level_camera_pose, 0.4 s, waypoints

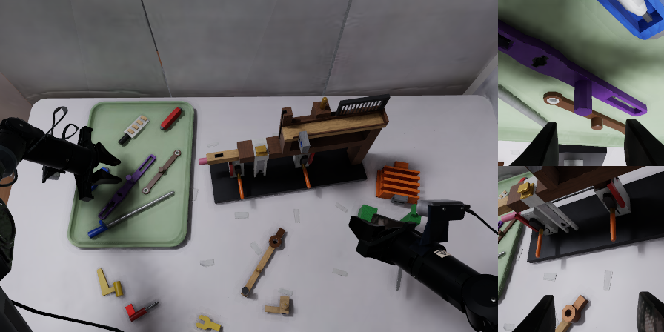R 203 662 193, -47 58 67, 85 49 19, 47. L -297 801 348, 55 83 8, -17 2 98, 39. Camera 864, 0 91 41, 100 0 0
R551666298453558567585549519047 L426700337555583508483502598039

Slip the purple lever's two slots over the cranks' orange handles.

R551666298453558566585549519048 L429710337553585508481503598039
